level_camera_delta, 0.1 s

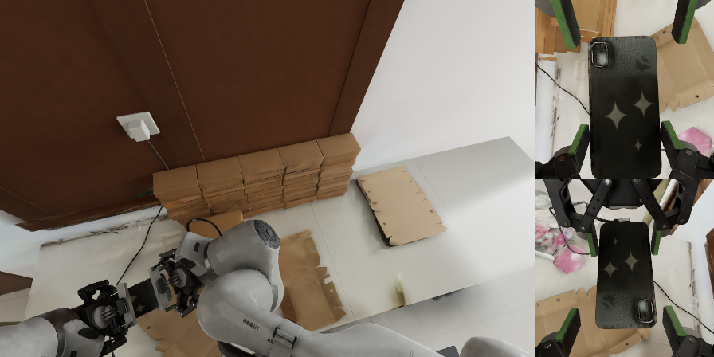R -263 675 84, -77 60 -23, -45 -25 86, 85. L -346 678 48, 11 94 34, 44 25 -86, 74. Camera 1060, 0 86 52, 100 0 0

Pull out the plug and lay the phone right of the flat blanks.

R484508500500502500500 L500500500500500500460
